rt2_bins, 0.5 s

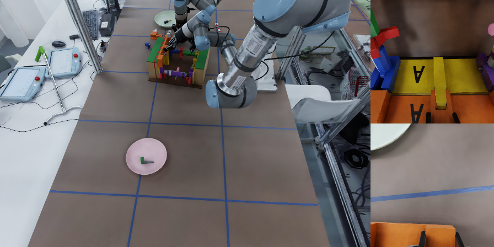R 457 -329 65, -4 -25 -97, -99 15 0, 41. L 539 -61 160, 69 -13 -71, 18 98 0, 31. Camera 377 1112 1026, 3 -58 -82, -100 -4 0

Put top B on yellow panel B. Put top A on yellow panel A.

0 128 128 128 128 128 128 254 127 128 128 128 128 128 108
